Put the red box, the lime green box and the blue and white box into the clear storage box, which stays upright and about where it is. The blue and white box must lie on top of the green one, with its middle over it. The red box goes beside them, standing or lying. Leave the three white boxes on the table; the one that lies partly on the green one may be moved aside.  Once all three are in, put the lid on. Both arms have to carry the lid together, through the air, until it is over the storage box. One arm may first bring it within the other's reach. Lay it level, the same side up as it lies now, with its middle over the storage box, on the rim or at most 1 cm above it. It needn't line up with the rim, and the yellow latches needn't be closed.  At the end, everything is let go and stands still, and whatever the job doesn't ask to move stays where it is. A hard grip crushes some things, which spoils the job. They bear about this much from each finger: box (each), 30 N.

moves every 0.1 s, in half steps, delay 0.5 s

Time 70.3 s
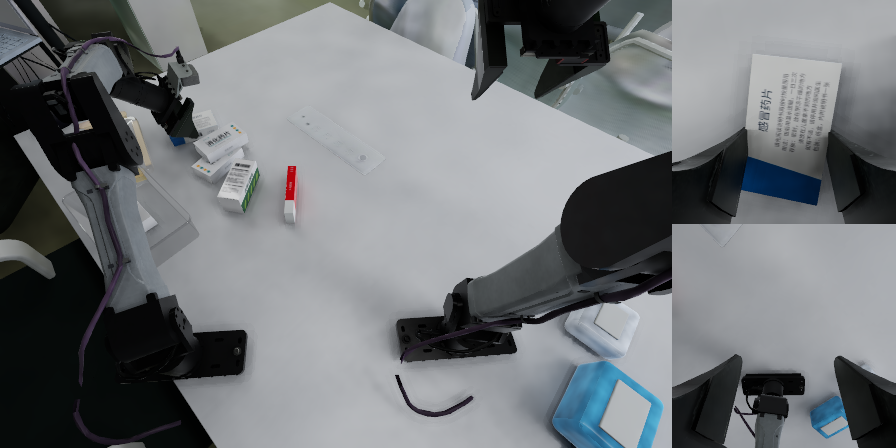C558 R563562342498589546600500505087 L410633406550574546557512419068

L462398451507442505490
L455394457514440507490
L454406461516438509490
L454422459516436509490
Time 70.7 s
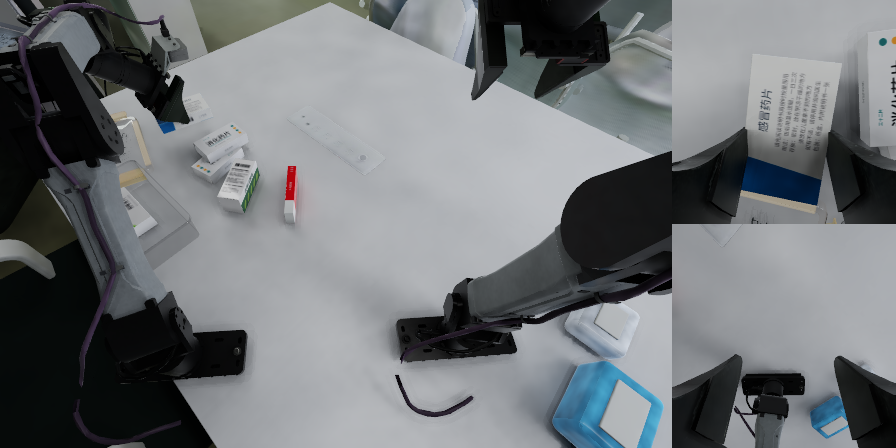C558 R563562342498589546600500505087 L411618401546574550564511424068

L454436459516436509490
L452444460518436508490
L450446460519436510490
L448446461521436512490
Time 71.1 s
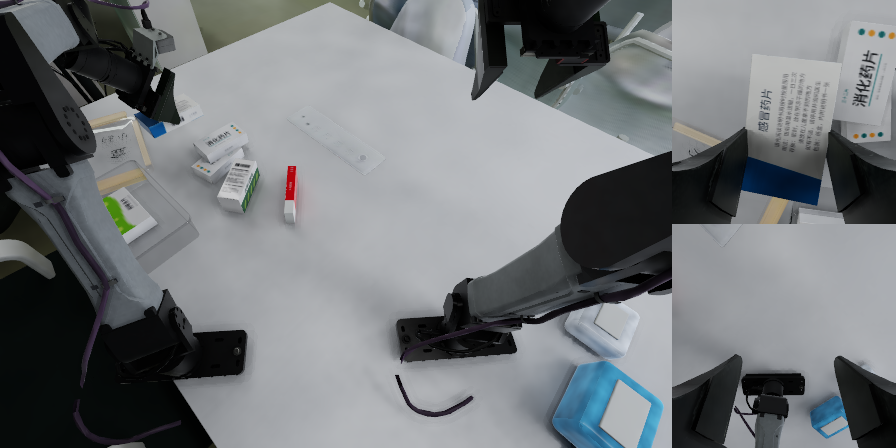C558 R563562342498589546600500505087 L409610389532577555582506443068

L448444463522436514490
L448444461522434514490
L448444461522434514490
L447446459522434514490
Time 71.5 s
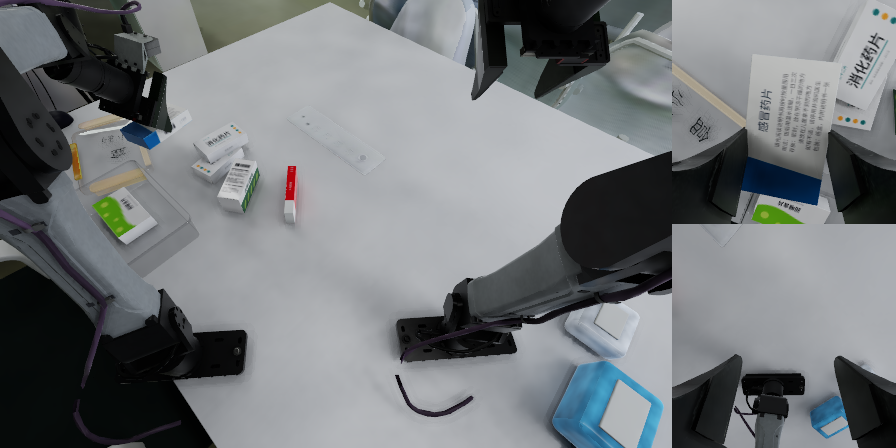C558 R563562342498589546600500505087 L407609377515580559595506468068

L447448455522434514490
L446450453519434512490
L446452451520434514490
L448454450520434514490
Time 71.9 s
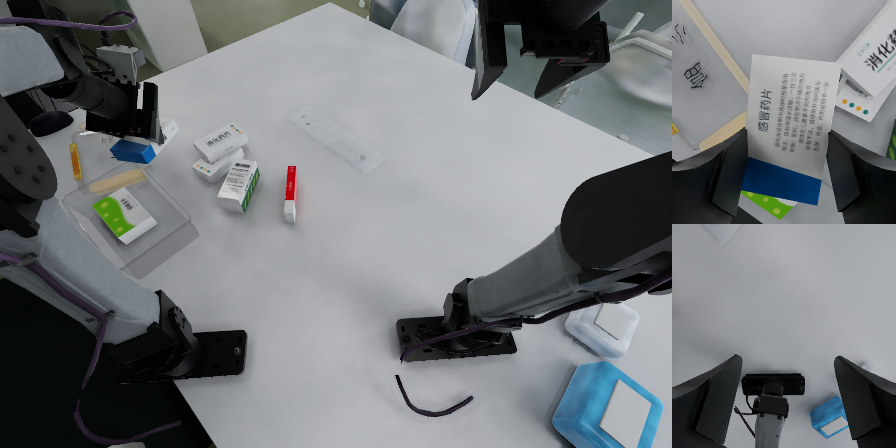C558 R563562342498589546600500505087 L404609367496581559600508495068

L451456446520432514490
L451456446520432514490
L451464446518434514490
L453472447517438512490
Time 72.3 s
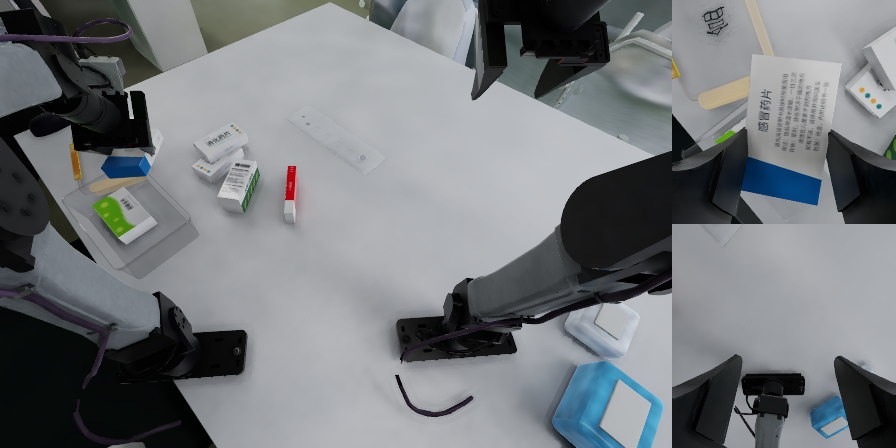C558 R563562342498589546600500505087 L400609357479581555597510522068

L459476456515448513490
L463478465515456513490
L466478477515464513490
L467478481515470513490
